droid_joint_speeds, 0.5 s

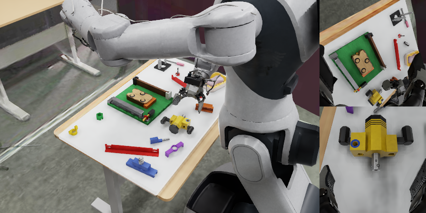R joints -51 -43 5 -88 -71 -31 -11, 237 -25 59, -8 86 -50, 100 9 0, 114. L joints 3 -68 -8 -51 -21 -4 -52, 613 41 313, 27 -64 -72, -42 -75 51, 108. Camera -219 846 883, 43 -64 -64, -83 -56 0

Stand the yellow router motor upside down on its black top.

[-0.03, -0.17, -0.02, 0.19, -0.06, 0.04, -0.04, 0.05, 0.00, 0.00, 0.00, 0.00, 0.00, 0.00, 0.00, 0.09]
